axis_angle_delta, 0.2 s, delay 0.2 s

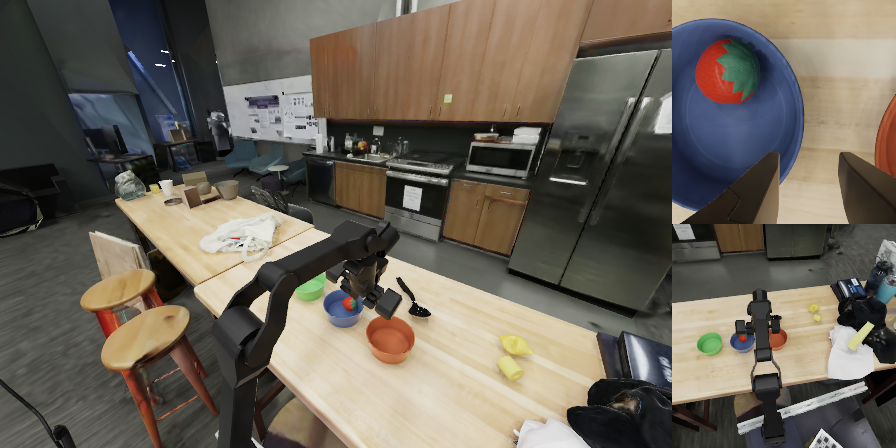R 408 -49 108, 32 16 -93, -13 -97 -21, 23. Camera -45 -255 566, 77 46 -43, 50 -87 -4

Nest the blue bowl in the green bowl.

position: 1.0 0.6 -3.2; rotation: -0.94 0.27 0.23 1.0; gripper: 2.2
